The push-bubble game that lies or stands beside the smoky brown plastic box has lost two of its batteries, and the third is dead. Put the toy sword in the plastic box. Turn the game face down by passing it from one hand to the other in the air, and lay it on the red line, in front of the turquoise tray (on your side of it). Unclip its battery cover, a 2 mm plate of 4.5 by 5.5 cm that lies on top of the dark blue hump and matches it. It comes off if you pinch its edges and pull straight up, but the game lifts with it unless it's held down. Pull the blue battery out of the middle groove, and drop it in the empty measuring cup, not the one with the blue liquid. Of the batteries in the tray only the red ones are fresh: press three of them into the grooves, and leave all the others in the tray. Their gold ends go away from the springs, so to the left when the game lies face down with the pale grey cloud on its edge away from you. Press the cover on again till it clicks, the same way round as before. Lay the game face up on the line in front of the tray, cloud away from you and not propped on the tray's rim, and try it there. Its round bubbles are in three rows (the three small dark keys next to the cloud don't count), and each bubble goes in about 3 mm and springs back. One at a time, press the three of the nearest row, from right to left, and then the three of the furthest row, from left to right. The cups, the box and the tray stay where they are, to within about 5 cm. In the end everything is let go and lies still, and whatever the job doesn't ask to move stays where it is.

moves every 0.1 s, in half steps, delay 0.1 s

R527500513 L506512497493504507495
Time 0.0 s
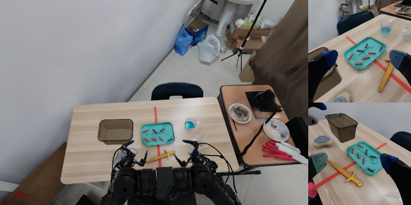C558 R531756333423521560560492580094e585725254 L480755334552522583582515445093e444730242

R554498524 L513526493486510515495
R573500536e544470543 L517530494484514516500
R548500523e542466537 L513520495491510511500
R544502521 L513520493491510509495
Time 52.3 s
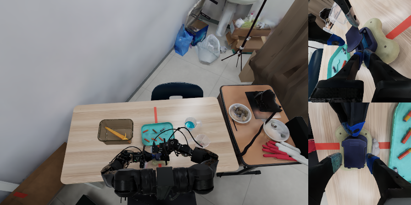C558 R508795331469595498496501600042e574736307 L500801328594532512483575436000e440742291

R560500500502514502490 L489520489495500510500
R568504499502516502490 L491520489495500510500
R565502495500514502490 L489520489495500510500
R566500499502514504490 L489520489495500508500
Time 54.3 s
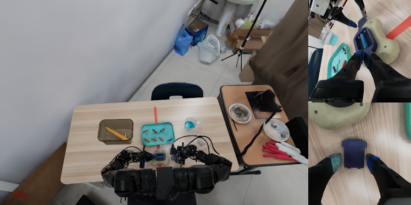C558 R535810331466594506516499599042e586731298 L500801328594532512483575436000e440742291

R497510494498500500514 L489520489495500510500
R496504496498500500512 L489520489495500510500
R496504496500500500509 L491520489495500510500
R496504496 L489520489495500508500
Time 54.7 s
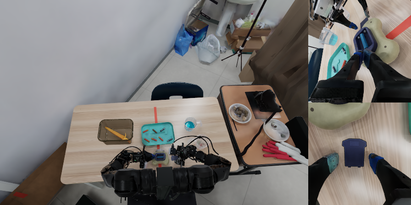C558 R535811331466594506516499599053e585731298 L500801328594532512483575436000e440742291

R496504496 L489520489497500508500
R494502495 L489520489497500508500
L489520489495500510500
L489520489495500510500
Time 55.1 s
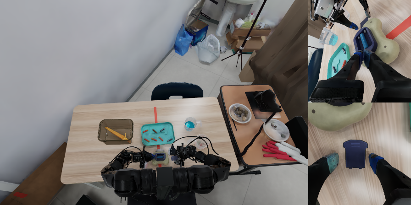C558 R534812330465594506516500599053e585732298 L500801328594532512483575436000e440742291

L489520489495500508500
L491520489495500508500
L489520489495500508500
L489520489495500510500
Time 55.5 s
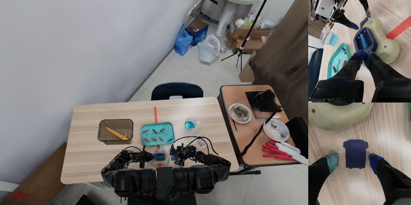C558 R534812330466594506516499599053e585732298 L500801328594532512483575436000e440742291

L491520489495500510500
L489520489495500510500
L489520489495500508500
L489520489495500508500
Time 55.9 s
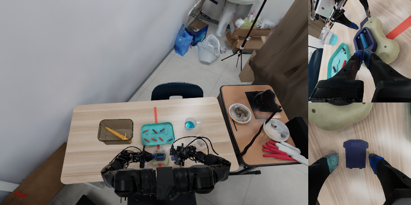C558 R534812330466594506516499599053e585732298 L500801328594532512483575436000e440742291

L489520489495500508500
L489520489495500510500
L489520489495500510500
R502454504 L491520489495500510500
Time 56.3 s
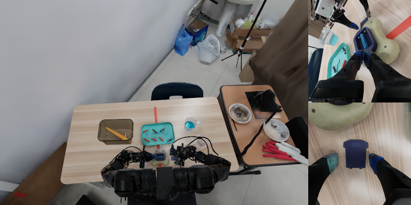C558 R534812330466594506516499599053e586730298 L500801328594532512483575436000e440742291

R501408506 L489520489497500508500
R477402512502494502492 L489520489497500508500
R452422513504488502492 L489520489495500508500
R427460504502484502478 L491520489495500508500
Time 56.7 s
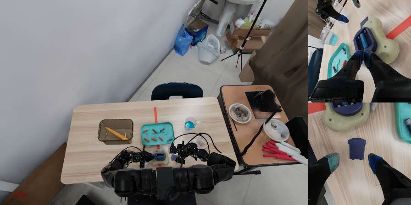C558 R531798330468595504513501599046e587728299 L500801328594532513483575436000e440742291

R419482504502484500482 L489520489495500510500
R425494502500484498490 L489520489495500510500
R441500502498486498485 L491520489495500508500
R455502505500490498486 L491520489495502508500
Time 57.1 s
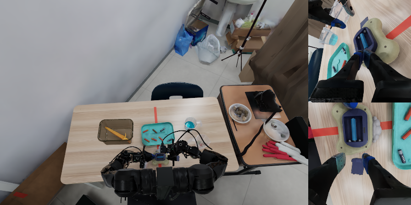C558 R517795331468595501502500600023e580733304 L500801328594532513483575436000e440742291

R463502504500492498492 L489520489495500510500
R472502503500494498500 L489520489495500510500
R476502503502496498500 L489520489497500510500
R488502503 L489520489497500508500
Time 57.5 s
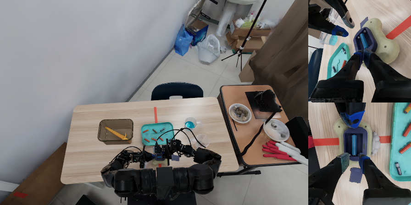C558 R510796330469595499497500600016e575735307 L500801328594532512483575436000e440742291

R492504501 L489520489495500508500
R496510502 L489520489495500508500
R492512497 L489520489495500508500
R494512497 L491520489495500510500
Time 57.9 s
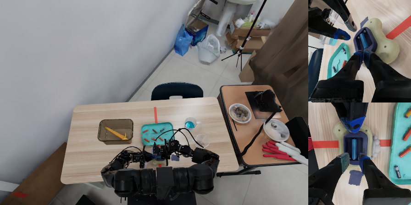C558 R509797331470595500496499600016e573736308 L500801328594532512483575436000e440742291

R492512495 L489520489495500510500
R494508497 L489520489495500510500
R496504498 L489520489495500508500
L489520489495500508500
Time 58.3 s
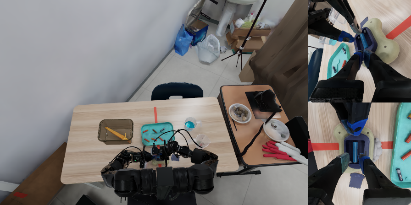C558 R508799330470595500496499600016e572737308 L500801328594532512483575436000e440742291

L489520489495500508500
L489520489495500510500
L489520489495500510500
L489520489495500510500
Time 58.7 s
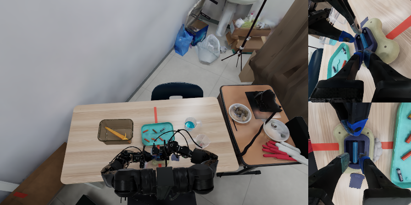C558 R508799330470595500496499600016e572737308 L500801328594532512483575436000e440742291

L489520489497500508500
L489520489495500508500
L489520489495500508500
L489520489495500510500
